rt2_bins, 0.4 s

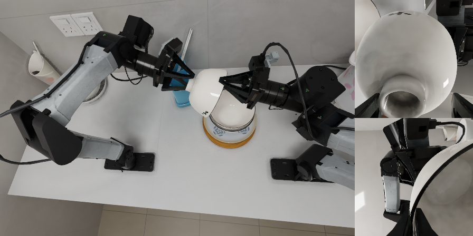R 164 -40 313, 26 96 11, 3 10 -99, 6. L 187 61 289, -25 -91 -32, -10 -31 95, 65. Camera -114 -9 727, 39 18 -90, 8 -98 -16

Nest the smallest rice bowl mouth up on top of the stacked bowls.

0 114 128 141 98 87 141 255 140 149 134 127 117 129 86
